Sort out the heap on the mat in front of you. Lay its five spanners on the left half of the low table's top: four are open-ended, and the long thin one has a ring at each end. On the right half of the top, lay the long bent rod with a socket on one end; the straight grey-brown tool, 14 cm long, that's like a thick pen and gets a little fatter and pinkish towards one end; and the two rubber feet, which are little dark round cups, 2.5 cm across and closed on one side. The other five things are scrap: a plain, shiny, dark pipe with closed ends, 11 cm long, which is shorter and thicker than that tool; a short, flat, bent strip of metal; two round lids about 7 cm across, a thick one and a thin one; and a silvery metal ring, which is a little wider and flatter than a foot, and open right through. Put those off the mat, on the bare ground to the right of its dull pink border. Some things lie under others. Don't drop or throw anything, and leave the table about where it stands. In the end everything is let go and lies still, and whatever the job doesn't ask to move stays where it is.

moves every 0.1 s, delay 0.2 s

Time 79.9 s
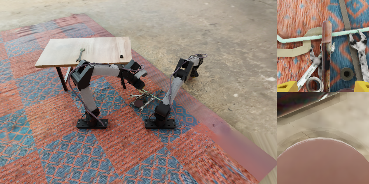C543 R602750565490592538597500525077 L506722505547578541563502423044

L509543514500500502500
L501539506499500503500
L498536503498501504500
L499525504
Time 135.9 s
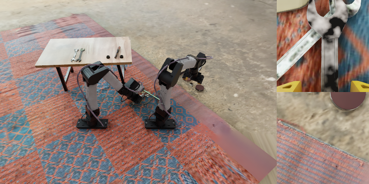C543 R597714512520590538588500453078 L499749499542578546571502430038

hold
hold
hold
hold
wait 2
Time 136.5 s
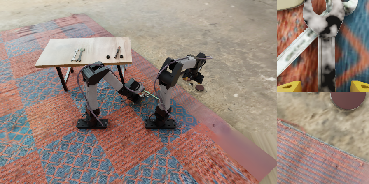C543 R597714512520590538588500453078 L499750499542579545570503429038

hold
L500501501500500500487
L500503501500500500487
L500502500500500500469
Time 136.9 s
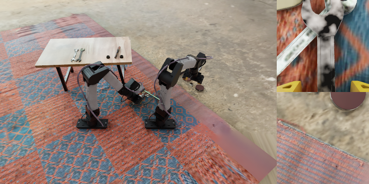C543 R597714512520590538588500453078 L499750499542579545570503429032

L500502500500500500475
L498503500500499501489
L498502500500499501489
L498502500500499501489
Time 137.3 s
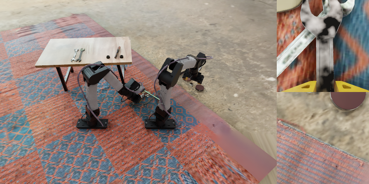C543 R597714512520590538588500453078 L500750499543578545569503428013

L498501500
L498499500
L498499500
L498499500
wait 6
L500498501
L500498501
hold
hold
hold
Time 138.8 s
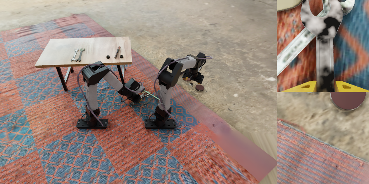C543 R597714512520590538588500453078 L500750499543579545569503428013

L507475508505498498490
L514451515509497496490
L512433512512496495490
L512418510514497492490
L494409502513495491490
L478407497512492492490
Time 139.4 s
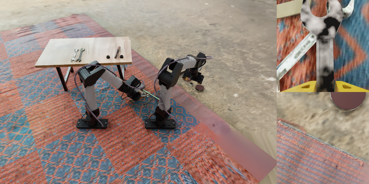C543 R597714512520590538588500453078 L499738498539579547570508429013

L461408497510488490490
L454409500510486488490
L450413498509486488490
L448417497508486489490
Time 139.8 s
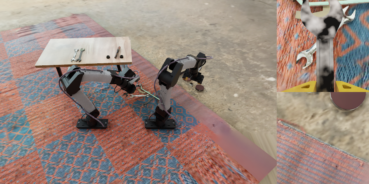C543 R597714512520590538588500453078 L485714492536576554575511435013

L449420494507488489490
L450423492506489489490
L448427494506489490490
L447430495506490491490
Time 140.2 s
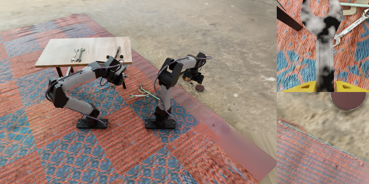C543 R597714512520590538588500453078 L464692488530574560585509447013

L451442502505492495490
L457452507503495498490
L462461510503499500490
L466467515502502501490
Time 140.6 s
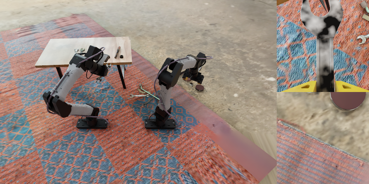C543 R597714512520590538588500453078 L441674486518572567595506468013

L462470525503503501490
L456469534504502500490
L450471544505501501490
L446474551505500501490
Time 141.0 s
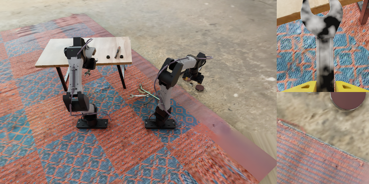C543 R597714512520590538588500453078 L422667491507576565598505483013

L440478556506496503490
L433482559505492505490
L433481559506490505490
L433484560504489504490
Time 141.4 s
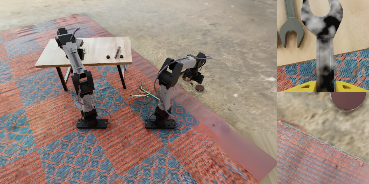C543 R597714512520590538588500453078 L401663508501578563600505492013

L437493557503488503490
L440501554502487502490
L459521541499490499490
L474536532496493498490
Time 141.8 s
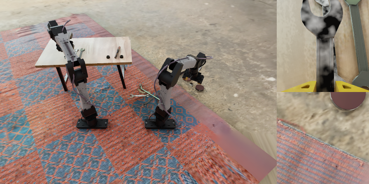C543 R597714512520590538588500453078 L381663526492579561600507503013

L491529518498496499507
L498518511500498500500
L501510508
L501503507503500502500
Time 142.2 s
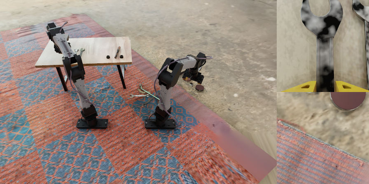C543 R597714512520590538588500453078 L375674533490582557599506509013

L502503508504501500500
L504503510504502498500
L505498508504502498500
L505498507504502498500
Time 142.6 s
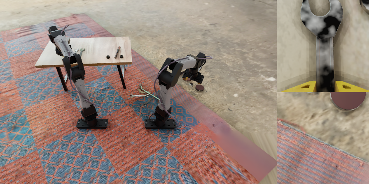C543 R597714512520590538588500453078 L374678534491582556599505509013

L505497507504502498500
L505497506504502498500
L505497506503502498500
L505497506503502498500
L504497507504502498500
L504497507504502498500
L505497506503502498500
L504497506503502499500
L504497506504502499500
L504497506504502499500
L504497506503502499500
L504497506503502499500
L504497506503502499500
L504497506504502499500
L504497506503502499500
L504497506503502499500
L504497506503502499500
L504497506503502499500
L504497506503502499500
L504497506503502499500
L504497506503502499500
L504497506503502499500
L503497505503501499500
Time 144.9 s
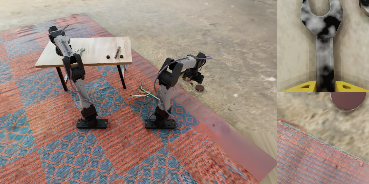C543 R597714512520590538588500453078 L375678535492582556600504509013

L500498503
L500499502
hold
hold
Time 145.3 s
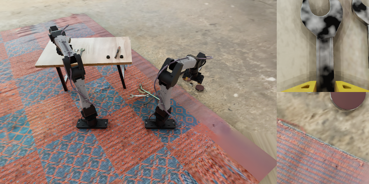C543 R597714512520590538588500453078 L376678536493582557600503508013

L499499501
L499499501
hold
hold
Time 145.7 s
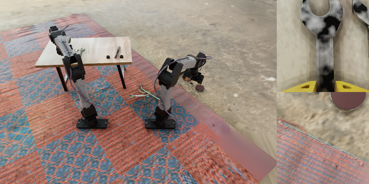C543 R597714512520590538588500453078 L376678536493581558600503508013

L500498500501500500515
L500498500501500500515
L500498500501500500509
hold
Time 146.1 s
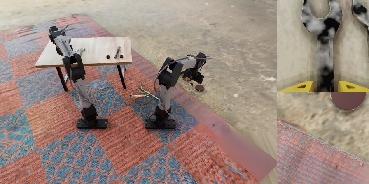C543 R597714512520590538588500453078 L376678536493581558600503507027

hold
L499499498
L499499498
L499499498
L497480494502499502500
L495460490505498503500
L510442483507498505500
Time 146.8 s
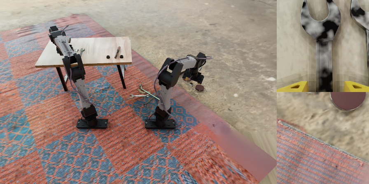C543 R597714512520590538588500453078 L376678536494581558600502507027

L522440479508497506500
L543471474502496502507
L558492472499494499507
L567504468498492497500
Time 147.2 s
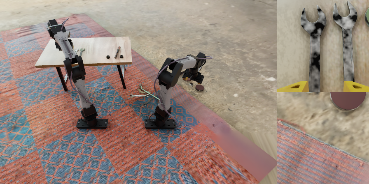C543 R597714512520590538588500453078 L384662530491577563600505508030

L565507469497490496500
L562509468496488496500
L560510467496486496500
L559512470496485496500
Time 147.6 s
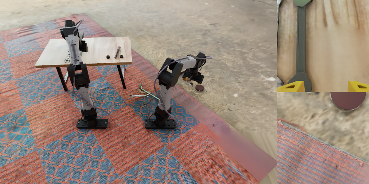C543 R597714512520590538588500453078 L409662522496578563600500506033

L557512473497483497500
L557518482496482498500
L557523489496480499500
L560514495500480497500
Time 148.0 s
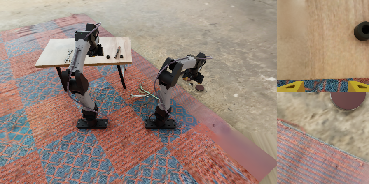C543 R597714512520590538588500453078 L439665510501581559600494507033

L563506499503480495500
L565506501505480494500
L566508501506481494500
L568515503505482494500
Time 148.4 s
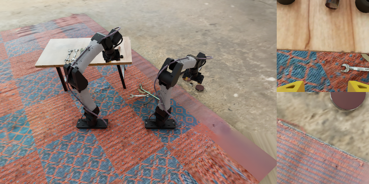C543 R597714512520590538588500453078 L466671506501583556598489515033

L572519506505483493500
L572522506504485494500
L571524505504486495500
L570526503504487497500
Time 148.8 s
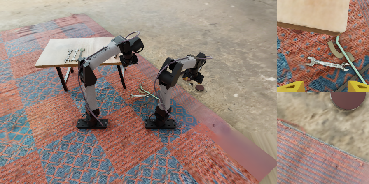C543 R597714512520590538588500453078 L492679504501583555595483524033

L570529502503488497500
L558535496500492500500
L546540490498495501500
L525541490497498505500
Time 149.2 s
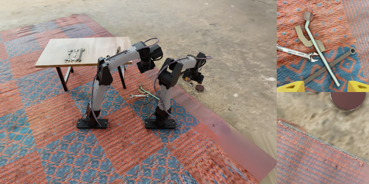C543 R597714512520590538588500453078 L517690502500584554593480531033

L513541491497499508500
L504530497499499507500
L501523500500499507500
L500516502501500505500
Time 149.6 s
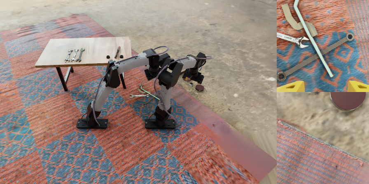C543 R597714512520590538588500453078 L523699498498586550593483533033

L500512503501500505500
L499511502501500505500
L499509502501500505500
L499509502501500505500
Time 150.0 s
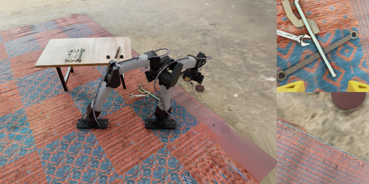C543 R597714512520590538588500453078 L523702497497587549593484533033

L499509502501500505500
L499509503501500505500
L499509503501500505500
L500507503502500504500
L499504503502500503500
L499504503502500503500
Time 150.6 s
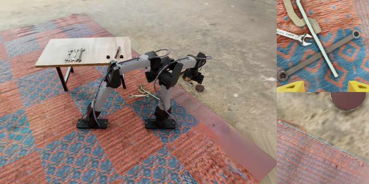C543 R597714512520590538588500453078 L523703497495587549593486533033

L499504503502500503500
L499504503502500503500
L499504503502500503500
L499504503502500503500
L499504503502500503500
L499503502502500503500
L499502502
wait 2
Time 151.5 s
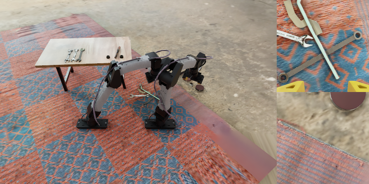C543 R597714512520590538588500453078 L523704498494587550593488533033

hold
hold
L496509512502494500489
L493520522504487500489
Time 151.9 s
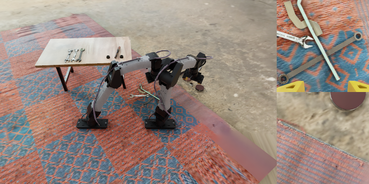C543 R597714512520590538588500453078 L523704498493586550593488533033

L495545527504478499494
L497566529503471497500
L504569530503467493500
L510561530504466488500
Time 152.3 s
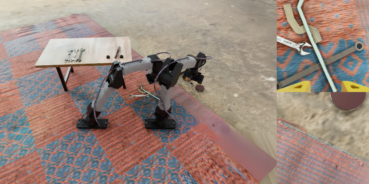C543 R597714512520590538588500453078 L524712502488585552589486543023

L502556523504471491500
L493552517503477495500
L488540511502485498500
L487535508501491499500
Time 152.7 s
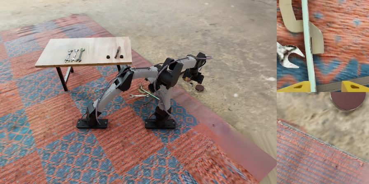C543 R597714512520590538588500453078 L526735509477584548572482567023

L489527507500494500500
L490521506500496500500
L492516506
L491515505
